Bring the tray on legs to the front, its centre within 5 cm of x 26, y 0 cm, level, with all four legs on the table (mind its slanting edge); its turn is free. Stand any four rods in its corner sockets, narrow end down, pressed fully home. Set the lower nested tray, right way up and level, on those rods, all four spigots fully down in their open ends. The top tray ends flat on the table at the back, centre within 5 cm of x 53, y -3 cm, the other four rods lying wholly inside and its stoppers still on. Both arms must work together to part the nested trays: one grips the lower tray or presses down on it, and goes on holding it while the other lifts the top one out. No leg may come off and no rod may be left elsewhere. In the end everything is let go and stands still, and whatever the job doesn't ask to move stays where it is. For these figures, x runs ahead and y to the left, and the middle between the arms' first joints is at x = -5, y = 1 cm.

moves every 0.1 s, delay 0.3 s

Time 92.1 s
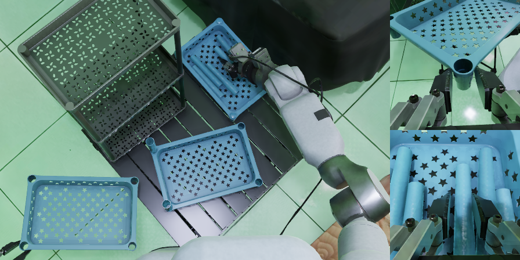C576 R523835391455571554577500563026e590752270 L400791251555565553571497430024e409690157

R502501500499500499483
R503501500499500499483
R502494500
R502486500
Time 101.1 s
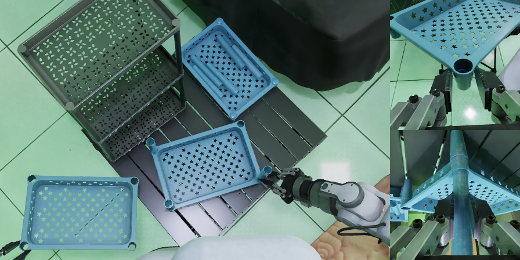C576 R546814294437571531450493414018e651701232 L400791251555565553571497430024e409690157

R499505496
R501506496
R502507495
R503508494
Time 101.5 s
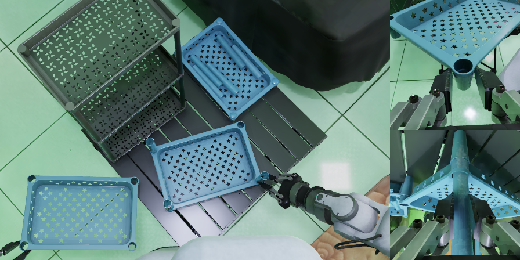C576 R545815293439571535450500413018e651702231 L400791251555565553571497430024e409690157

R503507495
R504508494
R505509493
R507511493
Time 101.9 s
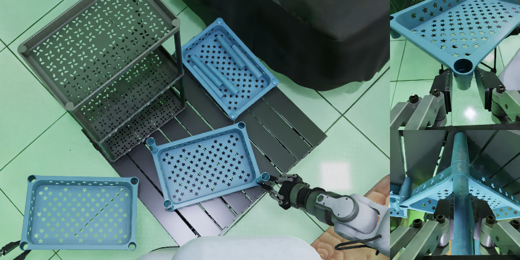C576 R545816293439571535450500413018e651702231 L400791251555565553571497430024e409690157

R500500500500500500490
hold
hold
hold
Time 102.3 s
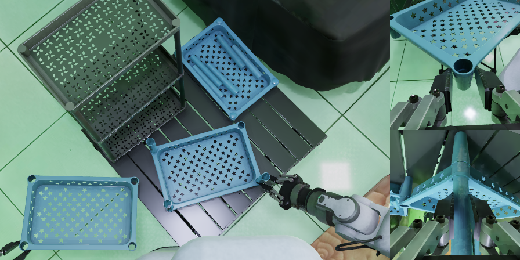C576 R545816293438570536450500413018e651702231 L400791251555565553571497430024e409690157

hold
R501501499500500500521
R501501499500500500521
R501501499500500500517
R500501500500500500505
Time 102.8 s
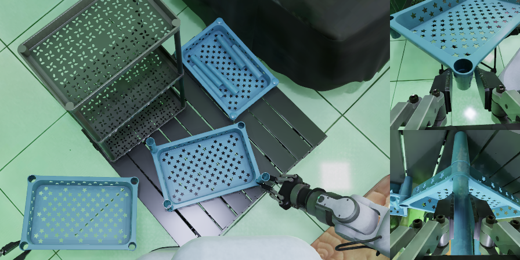C576 R545816293438570536450500413018e651702231 L400791251555565553571497430024e409690157

hold
hold
hold
R508491494
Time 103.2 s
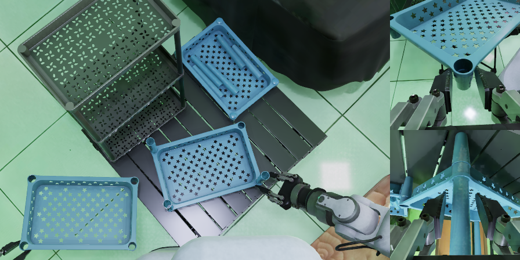C576 R546816293438570536450500413036e651701231 L400791251555565553571497430024e409690157

R517482490
R521481496495506503500
R518484504490512507500
R517489516490514507500
R515493524490514507500
R513496528491514507500
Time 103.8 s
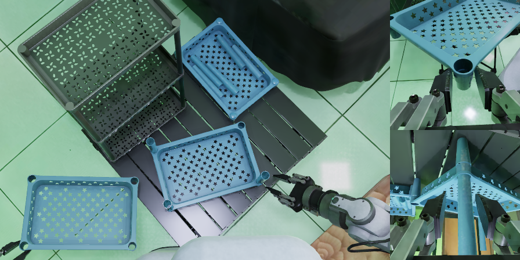C576 R553811291439570536444494417036e653693229 L400791251555565553571497430024e409690157

R512498529491515506500
R505499529490515506500
R500499530491514507500
R497499531492514507500
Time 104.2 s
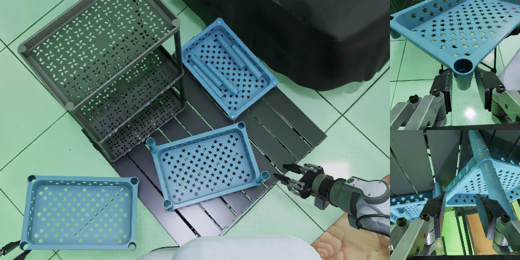C576 R558809300440570538429474434036e653691230 L400791251555565553571497430024e409690157

R496501531491515507500
R493501531491515507500
R493502531491515507500
R492502531492515508500e491528505
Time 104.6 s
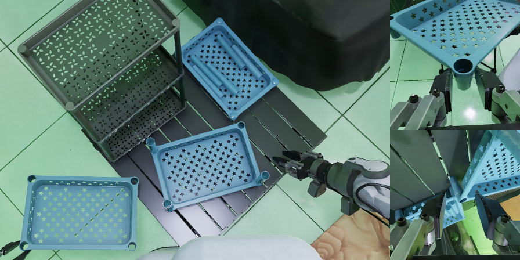C576 R557809310441571539420458456036e652698232 L400791251555565553571497430024e409690157

R493502532492515508500e490529505
R493503529491515508500
R494503529491515507500
R494501531491515507500
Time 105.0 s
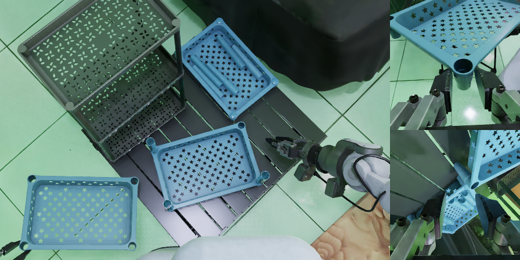C576 R553811322443570542419445482036e649708235 L400791251555565553571497430024e409690157

R493501531492515508500
R493501532492515508500
R494502531491515508500
R494501532492516508500
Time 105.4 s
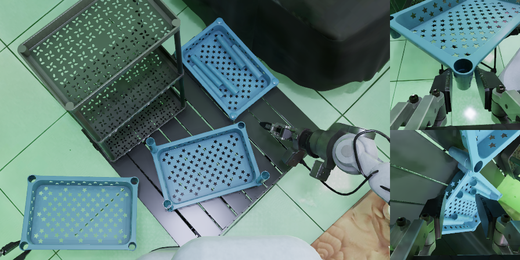C576 R550812331444571543423436506036e645717238 L400791251555565553571497430024e409690157

R495502531492516508500
R493502530492515508500
R494501532492516508500e480524510
R494501531492516509500e478524510
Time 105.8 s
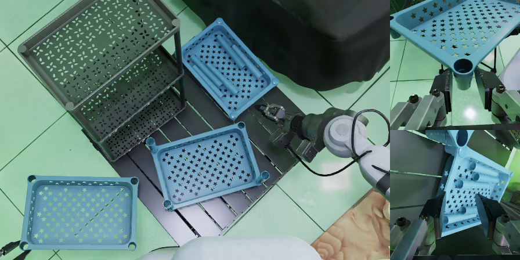C576 R546814343446571545437430535036e638727243 L400791251555565553571497430024e409690157

R494503529492516509500
R495505528492516508500
R493501531492515509500
R494501531492515509500
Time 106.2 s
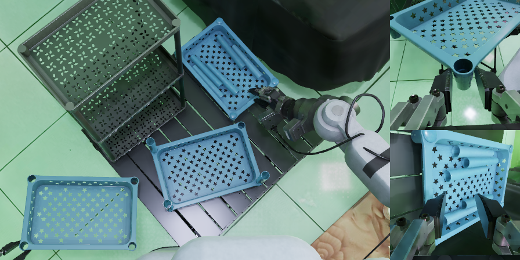C576 R542815354448571548456430556036e630736247 L400791251555565553571497430024e409690157

R496502531492516509500
R494502530492516509500
R494502530492516509500
R494502530493516510500
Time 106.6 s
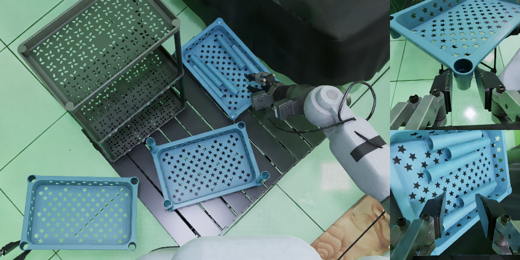C576 R539817364450571549476434571036e622742252 L400791251555565553571497430024e409690157

R495503530493516509500
R495503529492516509500
R493501530492516510500
R497500519496509506500
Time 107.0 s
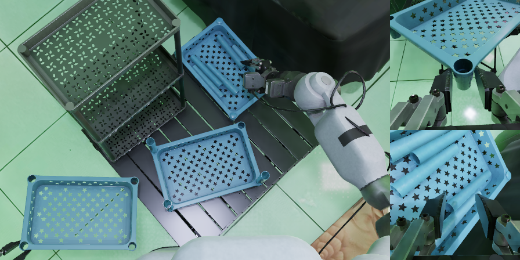C576 R535819377452571552506443582036e611748258 L400791251555565553571497430024e409690157

R498500516497508505500
R498501518495510506500
R494499519496509506500
R499499513498506503500e487503506
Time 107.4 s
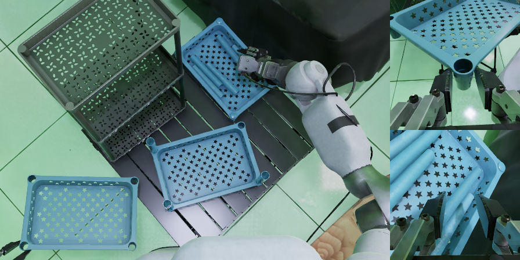C576 R532820385454571553526453584036e602750263 L400791251555565553571497430024e409690157

R500500510498505503500e489502504
R498500509498505504500
R498500509498505503500
R499499510498505502500
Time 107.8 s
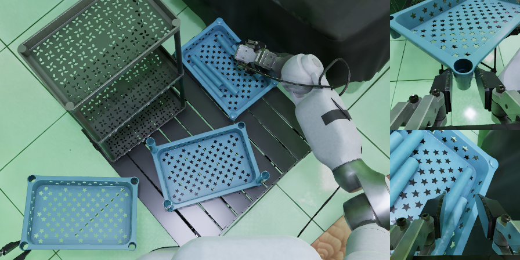C576 R531820390456571555537459583036e596751266 L400791251555565553571497430024e409690157

R499498509499504502500
R499498508499504503500
R500499508499504503500
R499498508499503502500
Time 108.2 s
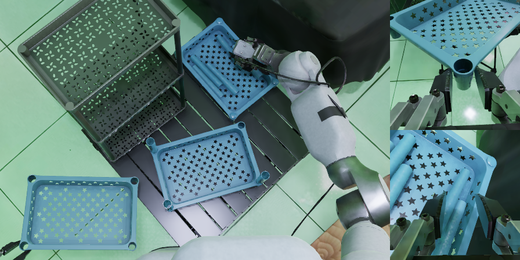C576 R529821393456571555544464582037e592752268 L400791251555565553571497430024e409690157

R500498506
R500497504494511509500
R500498502488521516500e490506496
R500500500487524519500e486508493
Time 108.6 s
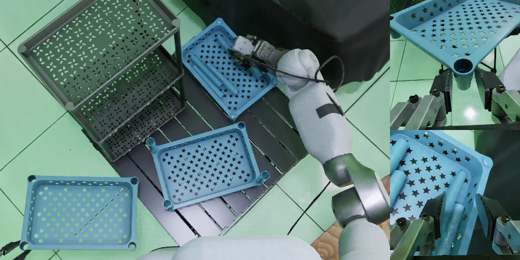C576 R529821395457571555549467581037e590752269 L400791251555565553571497430024e409690157

R500500500487524518500
R500499500493514511500
R498497501499503503500
R501499501
